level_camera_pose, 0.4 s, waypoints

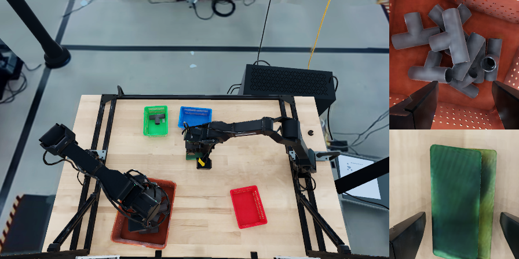R 26 997 357, -21 98 1, 0 -1 100, 67. L -189 890 110, 8 99 -11, 14 -12 -98, 47. Camera 1031, 0 90 43, 100 0 0
R507749339479598501500499600067 L453723278508599489514488402047

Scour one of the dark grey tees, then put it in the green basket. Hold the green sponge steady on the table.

R510745339438579502501499600044 L457736278497597477538480410042
